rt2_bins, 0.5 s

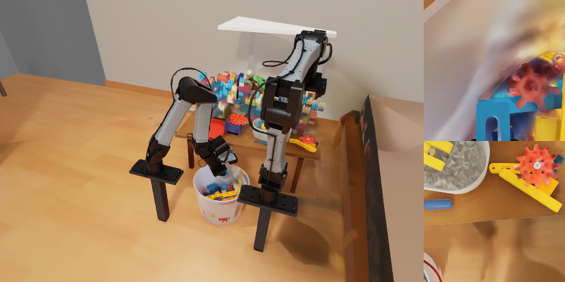R 279 -273 603, 47 0 -88, 0 -100 0, 98. L 211 4 183, 43 -29 -85, -75 -65 -16, 14. Camera -661 -246 998, 77 27 -57, 33 -94 0

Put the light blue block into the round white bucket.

0 128 128 128 128 128 128 0 127 122 93 132 129 112 255
